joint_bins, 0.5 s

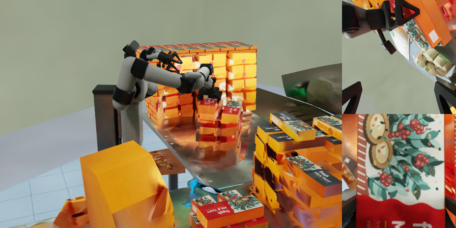R joints -71 -7 -62 -80 64 65 -6, 447 245 339, 11 46 -88, 97 -24 -1, 87. L joints 45 45 116 -132 37 -58 -86, 263 332 522, 85 -23 -47, -22 66 -72, 89. Torso joints 684. Base. Camera 301 -1806 1009, -4 94 -34, 100 4 0

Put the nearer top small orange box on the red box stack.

128 128 129 128 127 128 126 131 128 128 128 128 128 128 128 253 128 128 128 128
